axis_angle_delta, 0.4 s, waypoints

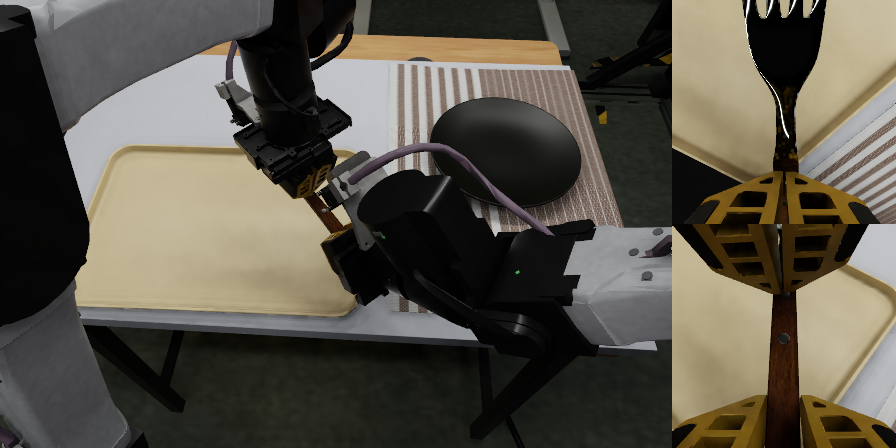R 260 108 92, 61 55 -57, 67 -74 0, 15. L 312 156 117, -3 -8 -100, 66 -75 4, 0. Camera -30 90 546, 56 5 -83, 6 -100 -2

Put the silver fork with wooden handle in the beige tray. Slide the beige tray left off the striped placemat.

right position: 0.0 0.0 0.0; gripper: 3.8
left position: -0.1 -0.1 -1.2; rotation: 0.40 0.89 -0.23 2.2
